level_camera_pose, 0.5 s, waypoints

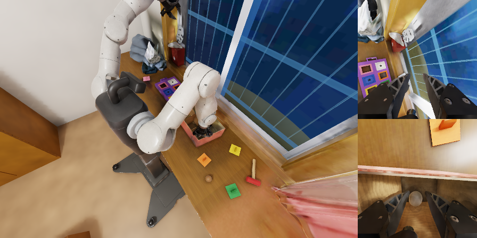R 159 864 467, 0 100 0, -87 1 -49, 41. L -8 312 1043, 48 72 49, 76 -63 17, 32. Camera 913, 0 82 58, 100 0 0
R540716367500600500413501451041 L498578511548572549576437517032

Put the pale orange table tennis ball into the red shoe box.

R539715366500600500413500451040 L498578511549572549576437517031
